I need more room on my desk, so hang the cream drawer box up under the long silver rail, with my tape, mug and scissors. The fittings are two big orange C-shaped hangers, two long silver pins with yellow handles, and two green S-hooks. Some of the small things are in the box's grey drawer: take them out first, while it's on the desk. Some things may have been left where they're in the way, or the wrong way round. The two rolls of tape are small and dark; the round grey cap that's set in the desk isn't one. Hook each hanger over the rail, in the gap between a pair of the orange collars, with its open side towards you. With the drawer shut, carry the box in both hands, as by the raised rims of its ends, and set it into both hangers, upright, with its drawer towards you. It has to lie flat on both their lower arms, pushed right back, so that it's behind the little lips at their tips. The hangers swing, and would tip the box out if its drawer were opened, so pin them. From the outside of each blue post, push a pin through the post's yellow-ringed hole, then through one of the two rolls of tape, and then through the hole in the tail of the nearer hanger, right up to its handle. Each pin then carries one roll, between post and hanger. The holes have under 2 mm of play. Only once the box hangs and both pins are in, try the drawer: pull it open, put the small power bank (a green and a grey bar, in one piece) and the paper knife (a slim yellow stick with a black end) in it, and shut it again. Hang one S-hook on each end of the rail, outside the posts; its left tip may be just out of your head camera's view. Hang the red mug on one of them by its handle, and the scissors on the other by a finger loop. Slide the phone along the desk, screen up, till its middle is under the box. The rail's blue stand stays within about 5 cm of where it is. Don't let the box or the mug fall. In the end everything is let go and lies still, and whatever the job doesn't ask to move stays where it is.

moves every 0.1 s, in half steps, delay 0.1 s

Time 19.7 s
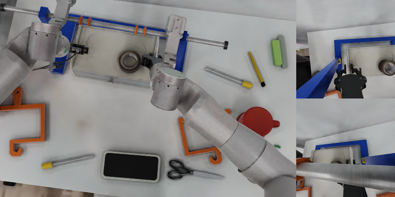C575 R503754347490579560596524483016e571713258 L446754353506594534598500482016e392690271

R498502498500500500489e505492505 L502504500500500500489e501492504
R496500499e505492505 Le501490504
R496500499 L504500497
R496500499 L504500497
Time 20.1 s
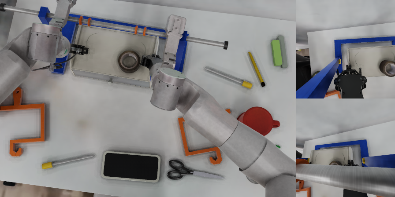C575 R504754347491579560596524483005e572712259 L446755353505594535598501482003e392689271

R496500499 L504500499
R496500499 L504500499
R496500499 L504500497
L504500497
L504500499
L506500499
L506500499
L506500499
L506500499
L506500497
L506500497
L504500497
L504500499
L504500499
R498498488 L504498487
R497496476 L503496475
R498494472 L504494473
R498494474 L504496473
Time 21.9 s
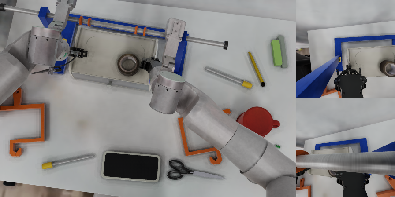C575 R503754344491580560596524483005e573712258 L446755350505594534598501482003e390689270

R498494474e516496498 L504496471
R498496472e518494500 L502496469
R498494472 L504496471
R500494484 L505496481e489484493
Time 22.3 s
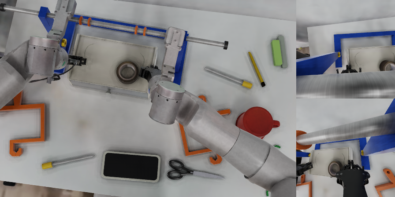C575 R503754338490580559595524483005e575713257 L445755344505594534598501482003e387687267

R500494484 L505496481e489484493
R499494478 L505494477
R498494472e516492502 L504496473
R498496470e517488504 L504498471
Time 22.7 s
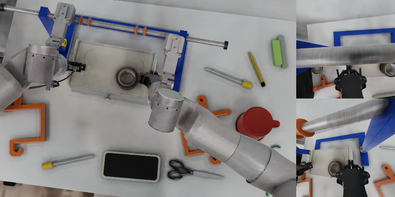C575 R502754333491580559595524483005e577713256 L445755340505594534598501482003e385685264

R498492474 L504496471
R499494480 L505496475
R499494478 L505496475
R498494474e524460525 L504498473
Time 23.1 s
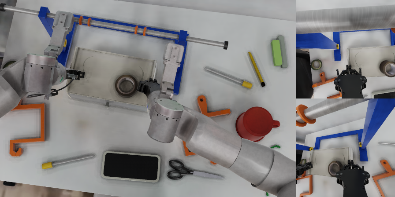C575 R502754328490580559595524483005e579712256 L444755335505594534598501482003e382684261

R498492474e524452531 L504496471
R499492476 L504496471
R499492476 L504496471
R499492480e511462523 L505498475
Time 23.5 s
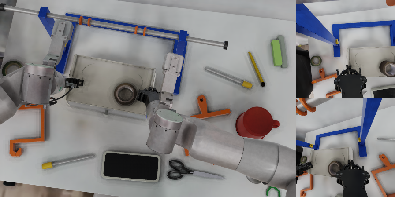C575 R501755322491580559595524482005e583705260 L444755329505594534598502482003e380683258

R499492480e510458525 L505498475
R499492480 L504496473
R499492478 L504496473
R499494478e503462522 L505496475
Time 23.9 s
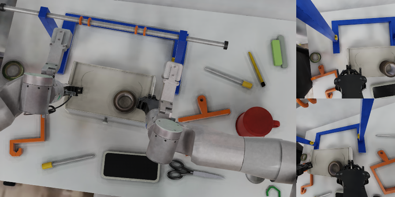C575 R501755316491580559595524483005e585699263 L443755324505594534598501482003e378681255

R500492482e499458524 L505498477
R498492484502500500496 L503498479
R496492488 L504498485
R497494490e496472517 L502498488
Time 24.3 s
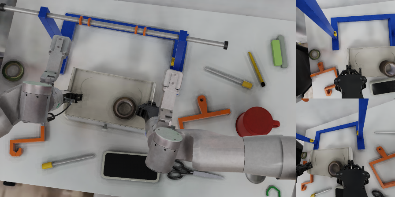C575 R501755312491580559595524482005e585693266 L443755319505594534598501482003e377680252

R499494490e495464521 L504498487
R499492490 L504498485
R497494490 L504498487
R497494492e492470515 L503498490
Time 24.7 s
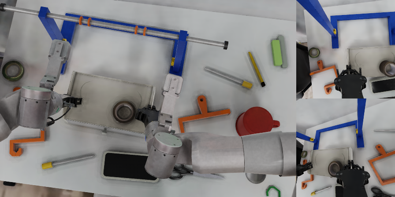C575 R501755309491580559595524482005e585689269 L443755316505594534598501482003e376679251

R497494492e491462519 L503498492
R499494494 L505498491
R497494494 L505498491500502498498
R497496494e488468516 L503498492
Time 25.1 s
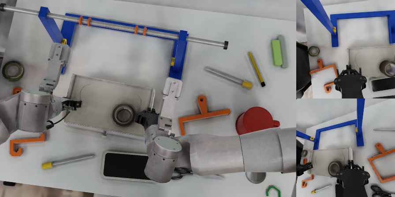C575 R500755307491580559595524482005e583684271 L443755314505594534598501482003e375679250

R497496494e484460518 L503500492
R499496496 L505500491
R499496496 L505500491
R499498494e488474512 L505500491
